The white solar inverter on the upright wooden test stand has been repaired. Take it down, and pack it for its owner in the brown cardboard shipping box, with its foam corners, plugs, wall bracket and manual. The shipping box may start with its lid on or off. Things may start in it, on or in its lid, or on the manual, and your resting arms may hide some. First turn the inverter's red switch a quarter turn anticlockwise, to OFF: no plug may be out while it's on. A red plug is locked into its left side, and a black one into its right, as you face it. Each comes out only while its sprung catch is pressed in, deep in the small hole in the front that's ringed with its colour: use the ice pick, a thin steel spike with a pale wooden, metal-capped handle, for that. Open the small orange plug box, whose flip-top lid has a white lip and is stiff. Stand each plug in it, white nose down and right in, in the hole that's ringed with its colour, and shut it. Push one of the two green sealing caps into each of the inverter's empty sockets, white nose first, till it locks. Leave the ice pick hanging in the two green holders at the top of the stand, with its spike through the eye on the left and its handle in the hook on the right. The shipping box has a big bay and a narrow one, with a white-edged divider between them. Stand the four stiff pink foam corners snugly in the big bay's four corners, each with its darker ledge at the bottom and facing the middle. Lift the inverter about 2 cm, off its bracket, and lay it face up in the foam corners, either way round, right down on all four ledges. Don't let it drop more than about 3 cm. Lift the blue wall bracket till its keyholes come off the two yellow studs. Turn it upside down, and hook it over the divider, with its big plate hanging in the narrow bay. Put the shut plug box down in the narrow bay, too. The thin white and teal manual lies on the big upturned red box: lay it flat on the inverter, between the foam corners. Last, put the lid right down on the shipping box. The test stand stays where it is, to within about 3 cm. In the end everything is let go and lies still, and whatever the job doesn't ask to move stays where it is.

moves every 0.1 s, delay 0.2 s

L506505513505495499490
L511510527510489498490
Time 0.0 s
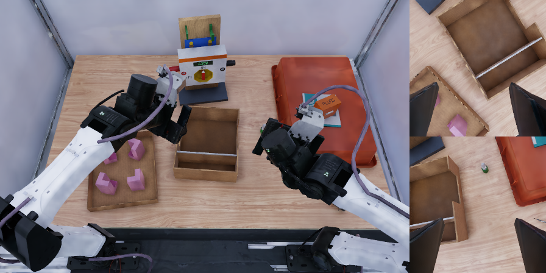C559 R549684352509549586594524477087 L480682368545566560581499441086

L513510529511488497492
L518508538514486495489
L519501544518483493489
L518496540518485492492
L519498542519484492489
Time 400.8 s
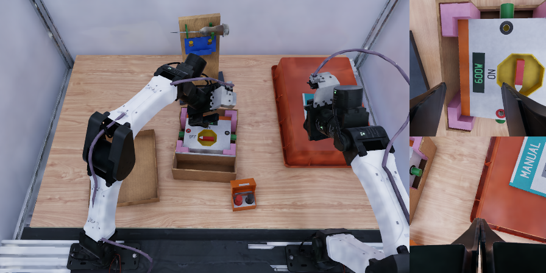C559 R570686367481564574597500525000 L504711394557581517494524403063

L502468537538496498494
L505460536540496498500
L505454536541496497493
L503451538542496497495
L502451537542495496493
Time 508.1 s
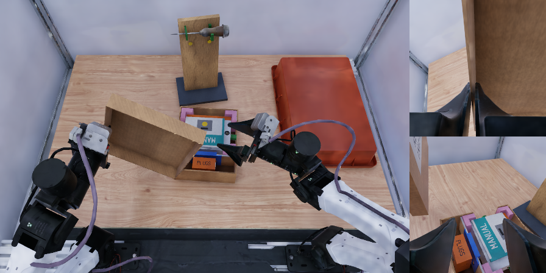C559 R512674352411490545546478586060 L446654349528494596590536476004

R497466494534503503500 L509445493538504499497
R497466493534503503500 L509444491538504499497
R497468493533503503500 L510444488539506499497
R496471492533503503500 L511445486539507499497
R495474491532502502500 L512449487538507500497
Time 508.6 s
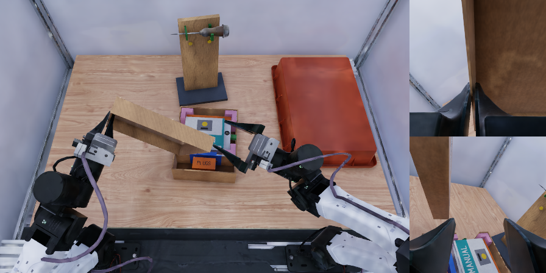C559 R510665347410473535544449574060 L451643349536463586587545483004

R494475490532502502500 L511452488537506501497
R496480493524502502500 L508458487532504500497
R499486497516502502500 L503463485528503499497
R500493501508503501500 L499468483524502498497
R500497503504503501500 L497472484521501498497
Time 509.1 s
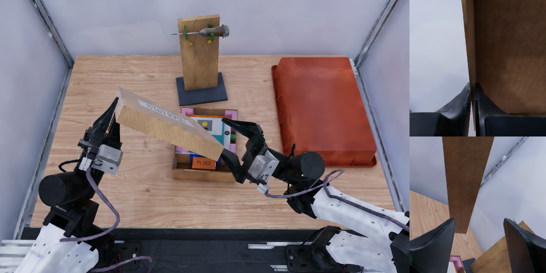C559 R508657342411462524545429555060 L458632348546441566584552488004

R500499505502503501500 L497478488518500498497
R500500505 L498484491515499499497
R500500505 L496489494511498499497
R500501505 L493493495508497498497
R501500504 L491494496506496498497
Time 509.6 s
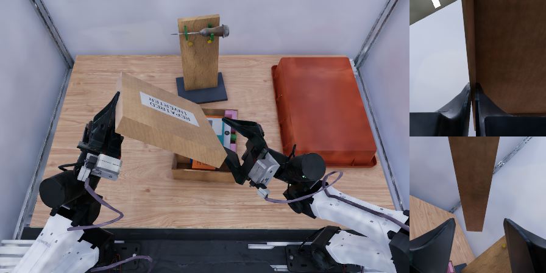C559 R508657342411461523545427551060 L461625345550431553584554492004

R501500503 L491496497505496498497
L492499499503496498497
L492500500503496498497
L493500501502496498497
L494499501501497498497
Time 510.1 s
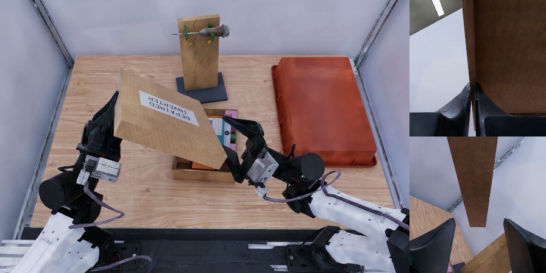C559 R508657343412460525547428551060 L460624344549429550584554495004

L496499501
L497500502
L498501502
L499501502
L500502502
